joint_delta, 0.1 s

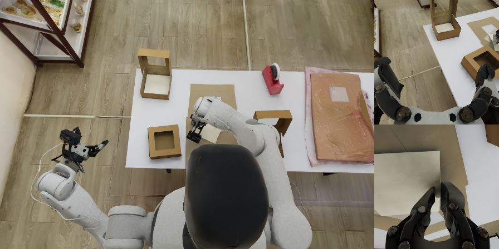R joints -163 101 117 -56 -66 -36 -21, 494 12 38, 7 15 -99, 40 90 16, 8. L joints 94 -75 -148 -118 14 -50 -77, 353 450 291, 89 -36 -29, -37 -93 1, 120. Camera 56 58 1252, 33 0 -94, 0 -100 0

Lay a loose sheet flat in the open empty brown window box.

R529492508474506496502496
